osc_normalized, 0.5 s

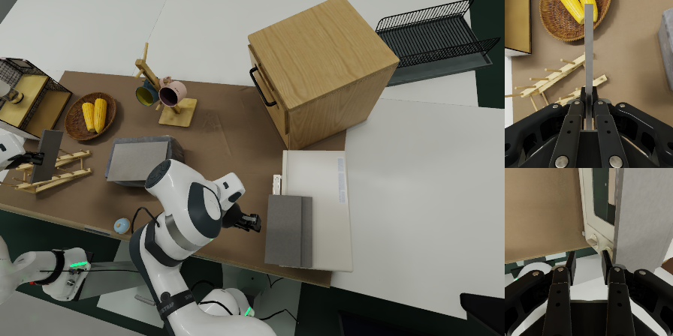R 301 -467 221, -13 -43 -89, 5 -90 43, 34. L 395 321 273, 36 34 -87, -1 -93 -37, 9. Camera 255 -583 921, 30 20 -93, 20 -97 -15

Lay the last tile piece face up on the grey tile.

[0.001, -0.018, -0.005, 0.374, -0.065, 0.083, 0.23, -0.003, -0.340, -0.059, 0.171, -0.172, -0.272, 0.99]
